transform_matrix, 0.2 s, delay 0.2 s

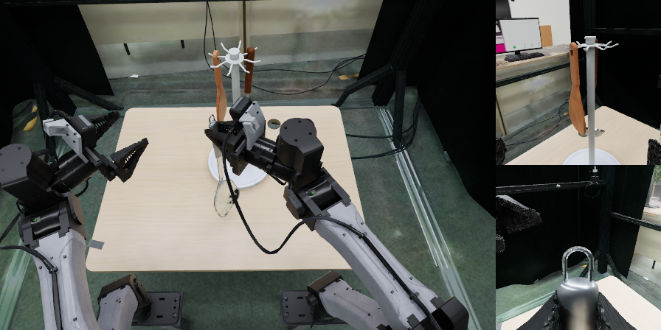R 274 20 389, 52 85 -3, 85 -52 -2, 21. L 274 188 391, 72 -69 2, -69 -72 -5, 93. Camera -101 -47 861, 53 0 -85, -1 -100 -1
right matrix: 0.037 0.852 0.523 0.274 0.016 -0.524 0.852 0.020 0.999 -0.023 -0.033 0.389; gripper: 0.021
left matrix: -0.052 -0.687 0.724 0.274 -0.025 -0.724 -0.689 0.188 0.998 -0.054 0.021 0.391; gripper: 0.093

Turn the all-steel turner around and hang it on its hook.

right matrix: 0.055 0.295 0.954 0.337 0.032 -0.955 0.294 0.002 0.998 0.014 -0.062 0.388; gripper: 0.000
left matrix: 0.011 -0.345 0.938 0.271 0.010 -0.938 -0.346 0.272 1.000 0.013 -0.006 0.382; gripper: 0.094
